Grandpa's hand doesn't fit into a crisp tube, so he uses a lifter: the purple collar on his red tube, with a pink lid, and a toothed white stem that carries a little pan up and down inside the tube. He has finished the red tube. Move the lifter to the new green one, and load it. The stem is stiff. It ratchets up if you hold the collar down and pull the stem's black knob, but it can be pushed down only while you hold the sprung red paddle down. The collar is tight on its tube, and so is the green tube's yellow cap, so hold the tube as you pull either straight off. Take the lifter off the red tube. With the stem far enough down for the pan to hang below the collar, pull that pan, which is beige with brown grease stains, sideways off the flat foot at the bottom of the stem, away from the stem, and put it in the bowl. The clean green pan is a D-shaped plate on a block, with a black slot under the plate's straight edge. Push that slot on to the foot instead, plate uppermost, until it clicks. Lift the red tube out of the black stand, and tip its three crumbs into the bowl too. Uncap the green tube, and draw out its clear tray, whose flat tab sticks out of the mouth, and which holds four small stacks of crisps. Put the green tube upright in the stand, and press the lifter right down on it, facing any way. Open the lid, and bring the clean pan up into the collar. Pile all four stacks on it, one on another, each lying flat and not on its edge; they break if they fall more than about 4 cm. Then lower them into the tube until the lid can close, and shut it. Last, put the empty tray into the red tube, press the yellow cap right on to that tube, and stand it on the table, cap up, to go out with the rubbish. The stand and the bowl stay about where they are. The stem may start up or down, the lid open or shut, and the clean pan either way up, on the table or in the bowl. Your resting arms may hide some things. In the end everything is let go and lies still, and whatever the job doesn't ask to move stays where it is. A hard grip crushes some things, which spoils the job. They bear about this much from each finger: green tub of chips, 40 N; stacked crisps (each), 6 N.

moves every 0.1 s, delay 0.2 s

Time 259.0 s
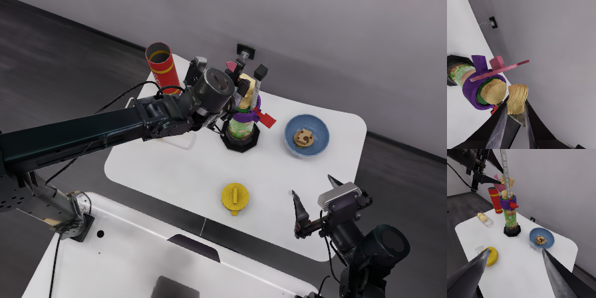C573 R553673286463534586592501539087 L516659337555558560539418543026

L501509500
L501506499
L501504500
L501504499
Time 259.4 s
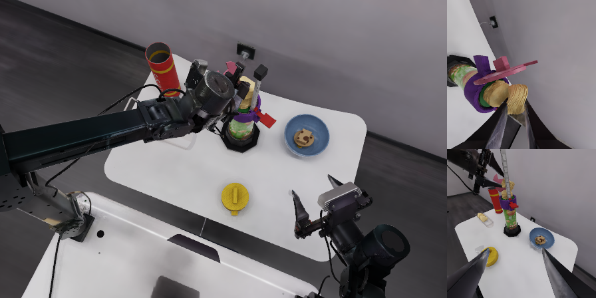C573 R553673286463534586592501539087 L516661337555558560539418543026

L501504499499501500512
L501504499499501500512
L501504499499501501506
L501503499
